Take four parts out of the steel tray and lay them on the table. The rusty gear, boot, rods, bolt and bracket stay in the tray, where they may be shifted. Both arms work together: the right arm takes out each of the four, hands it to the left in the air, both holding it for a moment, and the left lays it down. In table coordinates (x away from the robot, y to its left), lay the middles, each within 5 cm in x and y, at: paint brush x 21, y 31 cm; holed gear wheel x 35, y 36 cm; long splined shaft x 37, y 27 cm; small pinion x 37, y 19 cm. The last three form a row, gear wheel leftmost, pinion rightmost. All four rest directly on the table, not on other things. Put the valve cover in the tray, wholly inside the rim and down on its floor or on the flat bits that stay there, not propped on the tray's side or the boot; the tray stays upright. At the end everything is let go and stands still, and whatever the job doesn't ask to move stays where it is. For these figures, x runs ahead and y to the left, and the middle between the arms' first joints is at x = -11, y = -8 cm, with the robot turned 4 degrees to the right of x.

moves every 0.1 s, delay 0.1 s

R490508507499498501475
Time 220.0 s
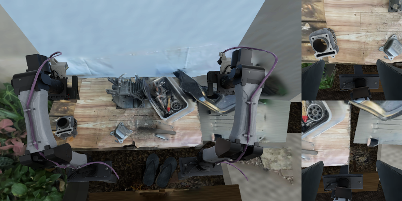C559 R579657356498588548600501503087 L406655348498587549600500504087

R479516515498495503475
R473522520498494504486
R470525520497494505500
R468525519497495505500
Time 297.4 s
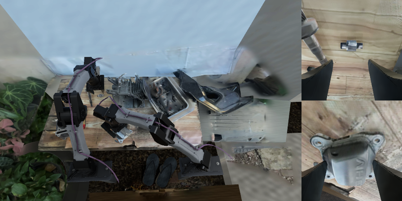C559 R455728332486598511565500576075 L416713395495595529599501511059

R502495498 L500482500504500500500
R502495498 L500482502505500500500
R502495498500500501460 L500483502505500499500
R502495498500500501460 L500484501504500499500
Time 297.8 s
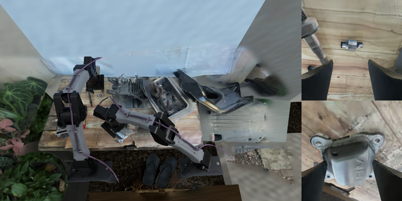C559 R455728331486598511565501576062 L416712395495595529599501511059

R502495500500500500471 L500487501503500500500
R501495500500500500470 L500493501
R500495501501500500470
R500496500
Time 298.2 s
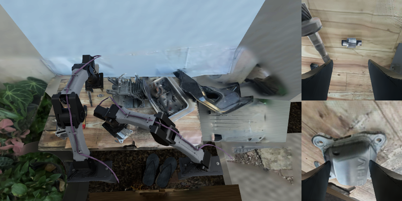C559 R456728331486598511565501576062 L416709395495595532599501511059

R502481498
R505467496
R500466498501500503490
R500459502504501507490
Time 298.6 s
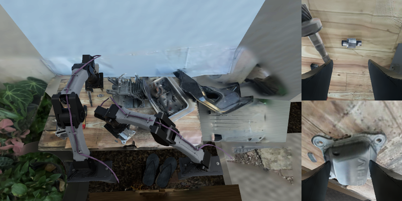C559 R460726329492599509565498576062 L416709395495594533599501511059

R509454503505501507490 L500502499
R519453501504502505490 L500502499
R527460504504503503490 L500502499
R533470506503504501490 L500502499
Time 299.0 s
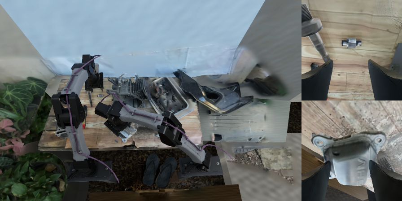C559 R465712328487598513565498576062 L416708395495594533599501511059

R538477510503505500490 L500502499
R528483512503504500490 L500502499
R528483512504504502490 L500502499
R531482511503504502490 L500502499
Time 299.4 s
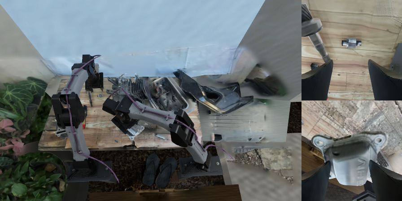C559 R475706330489598516568496573062 L416708395495594533599501511059

R537480511503505502490 L500502499
R527482513503504503490 L500502499
R527484514503503503490 L500502499
R531487514503503502490 L500502499
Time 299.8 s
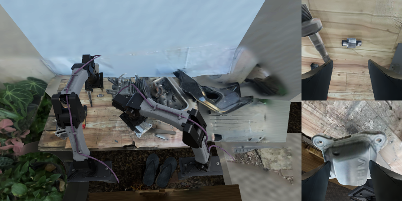C559 R486700333489598519572495569062 L416708395495594533599501511059

R538487515502504502490 L500502499
R528488514503503502490 L500502499
R527489516503503503490 L500502499
R530494518502503503490 L500502499
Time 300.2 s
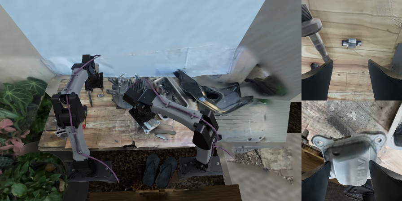C559 R497697336489597521576495565062 L416708395495594533599501511059

R537495521501504502490
R527495517501503503490
R523498518500502503490
R524502522499502504490
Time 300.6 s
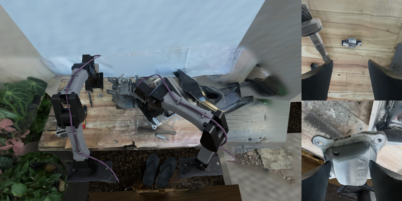C559 R508695343489597523580494559062 L416708395495594533599501511059

R530505527498504503490
R522503521499502503490
R517505522499501503490
R516508526498501504490
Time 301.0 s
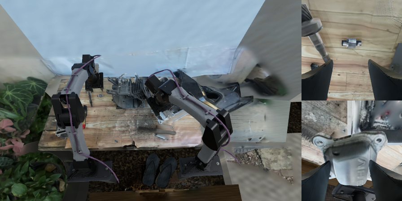C559 R517697351491597523584495554062 L416708395495594533599501511059

R520512533498502504490
R515513527497501503490
R510520528496500501490
R507524532495500501490
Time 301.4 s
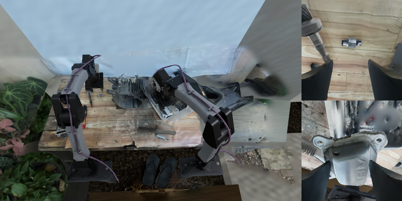C559 R524699359490597523587497550062 L416709395495594533599501511059

R508524541496501502490
R505517535498501503490
R502516535498500503490
R501519538498500503490
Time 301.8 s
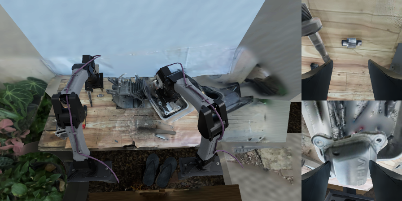C559 R528705368492598520589498546062 L416709395495595532599501511059

R502523541497501502490
R503523533497501502490
R500523526
R498521521500499503490
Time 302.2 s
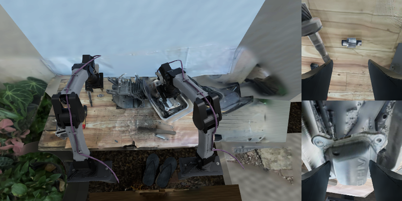C559 R529711377494598517590498544062 L416709395495595532599501511059

R497520520500499503490
R498517515499499503490
R498517512499499503490
R498516510499499503490
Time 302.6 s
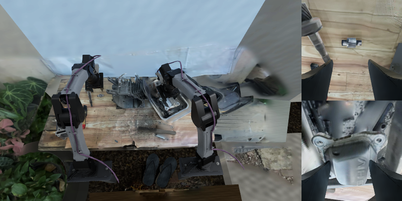C559 R529715380493598518590498544062 L416709395495595532599501511059

R498518508
R499521505497499502490
R500523503497499501490
R501525501496499501490
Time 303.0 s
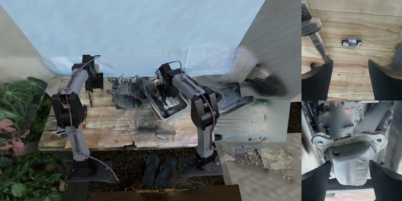C559 R528716381492598520590499544062 L416709395495595532599501511059

R501524501496499501490
R501521501496499501490
R501518501496499501490
R501516501496499501490
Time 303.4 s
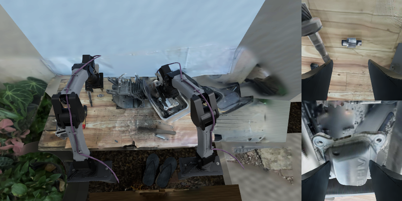C559 R528718381492598519590499544062 L416709395495595532599501511059

R500516501496499501490
R500516501497499501490
R500516502497499501490
R501513501497499501490
R501507500
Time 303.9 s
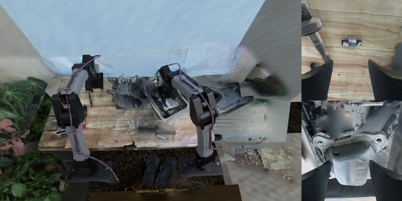C559 R529722381492598517589500545062 L416709395495595532599501511059

R500502500
hold
hold
hold
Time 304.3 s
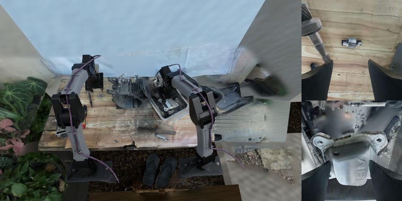C559 R529722381491598516589501545062 L416709395495595532599501511059

hold
R498505500
R496512500
R497513499
R498512497
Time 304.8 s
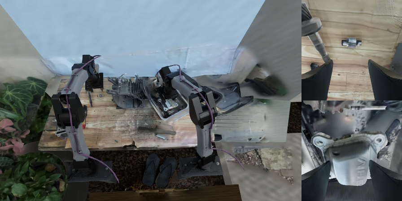C559 R528725382490598518589501545062 L416709395495595532599501511059

R499508497
R499506498
R499506498
R499506498
R499506498499501499514
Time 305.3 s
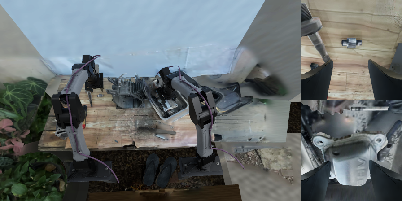C559 R528725382490598517589501545062 L416709395495595532599501511059

R499506498499501499514
R500505498499501499512
R500503498
R500502498
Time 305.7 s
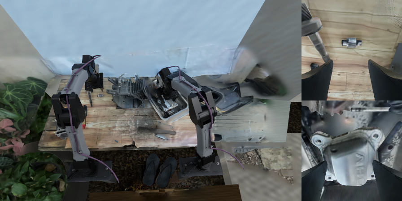C559 R528726382490598517589501545075 L416709395495595532599501511059

R500502498
R499489498
R499477498
R498453499504500500500
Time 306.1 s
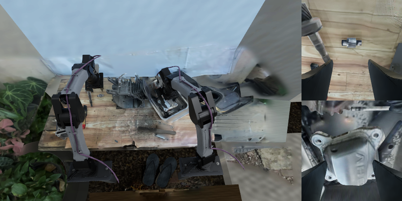C559 R529726379492599512590501544075 L416709395495595532599501511059

R496431507512500502500
R495416501520500503500
R496426504520500504500
R497422496522500503500
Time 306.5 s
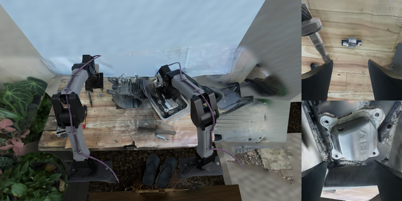C559 R528710378491597521589498545075 L416709395495595532599501511059

R501450494514500501500
R503468494509501500500
R504481497505501500500
R504485499504501500500
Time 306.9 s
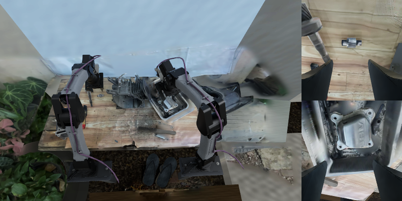C559 R527702377490595529589495545075 L416709395495595532599501511059

R503484499504501500500
R503484499504500501500
R502484500504500501500
R501486500504500501500
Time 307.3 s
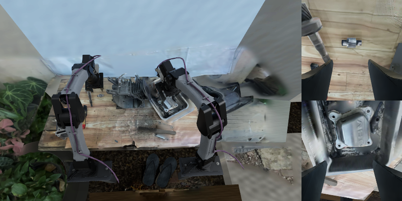C559 R528700377490595531589495545075 L416709395495595532599501511059

R501492501
R501498501
hold
hold
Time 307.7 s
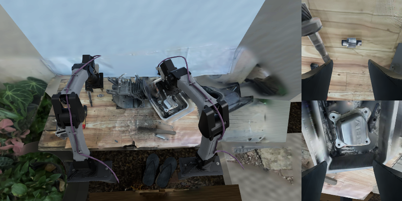C559 R528698377490594533589494544075 L416709395495595532599501511059

hold
hold
hold
hold
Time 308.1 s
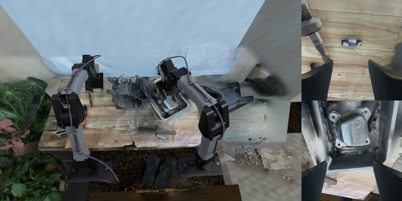C559 R528698377490594533589494544075 L416709395495595532599501511059

hold
hold
hold
hold
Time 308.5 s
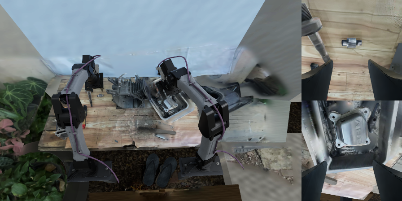C559 R528698377490594533589494544075 L416709395495595532599501511059

hold
hold
hold
hold
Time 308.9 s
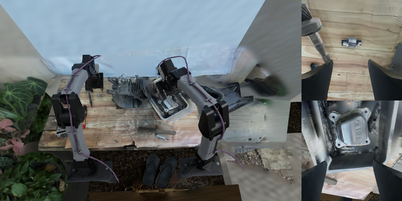C559 R528698377490594533589494544075 L416709395495595532599501511059

done
